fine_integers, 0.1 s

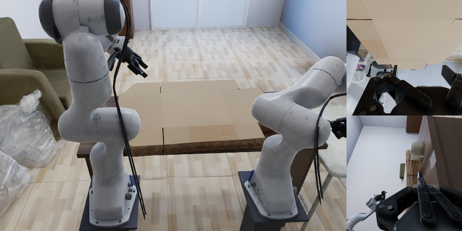R 344 -714 52, 73 68 -2, 2 -5 -100, 1. L 493 176 273, 0 -70 -71, 100 1 0, 88. Camera -691 105 895, 80 -4 -60, -5 -100 0
34398,-71375,5157,-15119,6151,-6732,82,49327,17617,27321,17569,17700,-7269,8750

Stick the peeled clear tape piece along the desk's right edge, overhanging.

34446,-70981,1812,-15100,6087,-6255,24,49346,17617,27335,17575,17690,-7266,8732
